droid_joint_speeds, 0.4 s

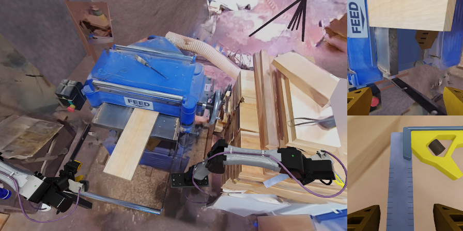R joints -106 103 120 -67 -27 -27, -53 -839 1110, 27 -68 -68, -93 -36 -1, 47. L joints -117 81 64 -70 -55 -5, 10 126 967, 71 -40 -58, -57 15 -81, 67. Camera -287 -276 1894, 54 -4 -84, -4 -100 2

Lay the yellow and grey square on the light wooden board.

[0.00, 0.01, 0.01, 0.00, 0.00, 0.00, 0.50, 0.00, 0.00, 0.00, 0.00, 0.00, 0.00, 0.27]
